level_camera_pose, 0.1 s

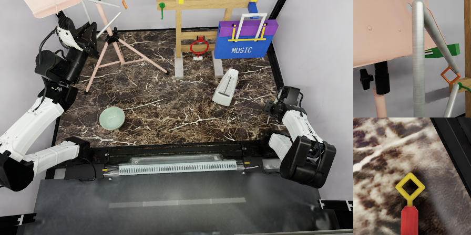R 459 863 403, 20 86 46, 92 0 -40, 12. L -277 459 513, 37 -27 89, 93 6 -37, 8. Camera 878, -1 92 38, 100 1 0
R615716351520586546592500460012 L431615378537473589593506463008

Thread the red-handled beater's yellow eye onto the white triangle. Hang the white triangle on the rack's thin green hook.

R615716351520586546592500460000 L431618376538477590593506463000
